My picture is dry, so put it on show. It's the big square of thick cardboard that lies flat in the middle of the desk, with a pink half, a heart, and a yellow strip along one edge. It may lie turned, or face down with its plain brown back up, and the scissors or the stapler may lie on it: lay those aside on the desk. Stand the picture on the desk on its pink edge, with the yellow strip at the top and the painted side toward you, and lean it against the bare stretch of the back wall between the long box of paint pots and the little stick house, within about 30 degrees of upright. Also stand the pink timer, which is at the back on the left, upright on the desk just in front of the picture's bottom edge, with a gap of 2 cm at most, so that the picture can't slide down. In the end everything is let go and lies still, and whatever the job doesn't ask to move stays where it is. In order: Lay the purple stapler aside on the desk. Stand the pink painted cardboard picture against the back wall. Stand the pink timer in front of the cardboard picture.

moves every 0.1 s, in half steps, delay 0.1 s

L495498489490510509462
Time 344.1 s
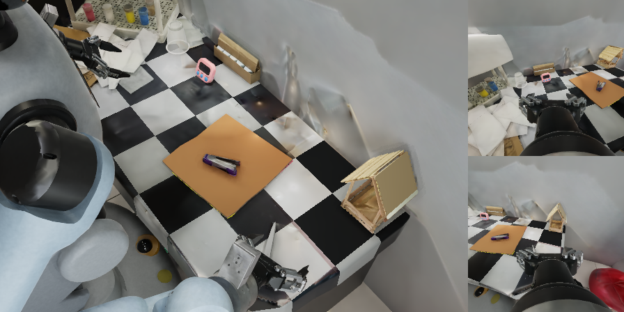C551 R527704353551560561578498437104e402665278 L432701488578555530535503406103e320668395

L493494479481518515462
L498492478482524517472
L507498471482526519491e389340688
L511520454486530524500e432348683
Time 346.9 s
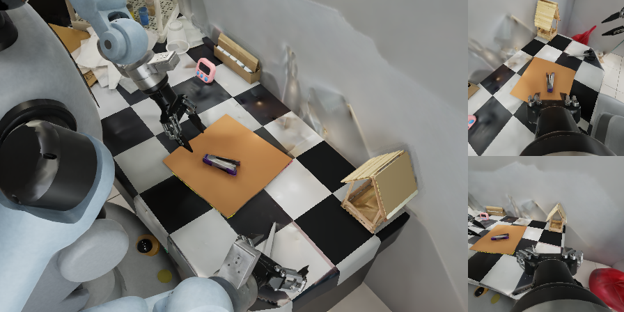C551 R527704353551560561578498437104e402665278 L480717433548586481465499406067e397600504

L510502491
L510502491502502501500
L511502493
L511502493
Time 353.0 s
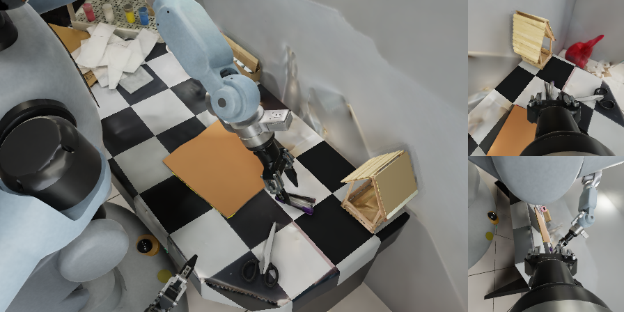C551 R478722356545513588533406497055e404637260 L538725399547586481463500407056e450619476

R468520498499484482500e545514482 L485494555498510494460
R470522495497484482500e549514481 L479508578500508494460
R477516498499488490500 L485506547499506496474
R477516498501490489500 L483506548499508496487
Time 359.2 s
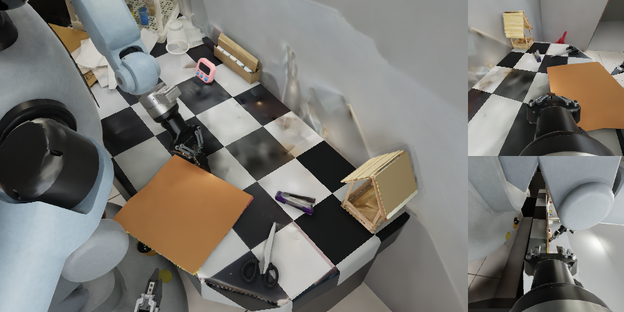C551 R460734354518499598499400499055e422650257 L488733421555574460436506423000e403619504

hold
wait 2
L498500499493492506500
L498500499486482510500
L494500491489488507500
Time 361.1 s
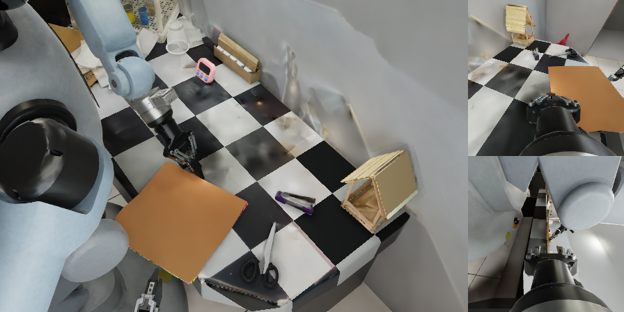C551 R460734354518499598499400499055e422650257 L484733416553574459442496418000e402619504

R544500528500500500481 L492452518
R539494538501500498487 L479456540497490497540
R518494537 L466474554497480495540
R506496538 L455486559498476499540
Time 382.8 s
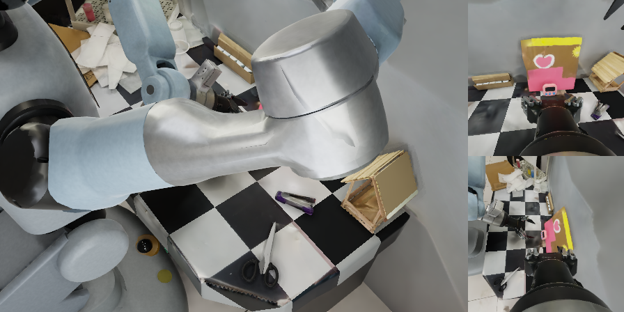C551 R542664426494591541585483549060e518568314 L518709448567564538550500413095e436616490

hold
hold
hold
hold
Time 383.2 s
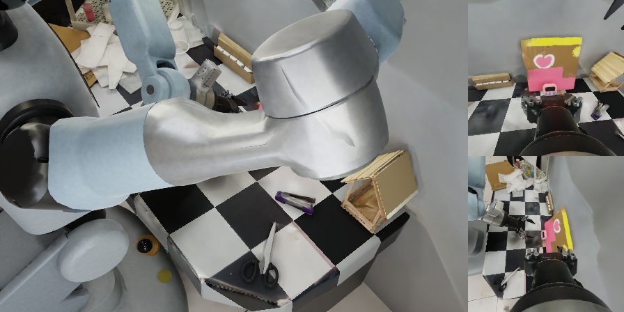C551 R542664426494591541585483549060e518568314 L518709448567564538550500413095e436616490

done
